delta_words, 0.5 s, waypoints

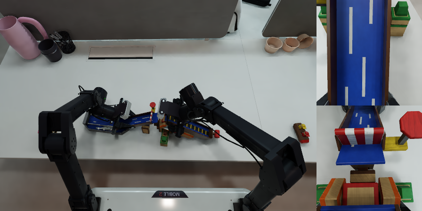R 10 749 317, -61 78 10, 16 0 99, 67. L -144 809 340, 83 54 -12, -15 0 -99, 51. Camera 865, -4 89 46, 100 4 0

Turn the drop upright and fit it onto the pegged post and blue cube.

R left 2 down 2 near 2 tipright 1 close 41 L right 4 cw 1 close 41
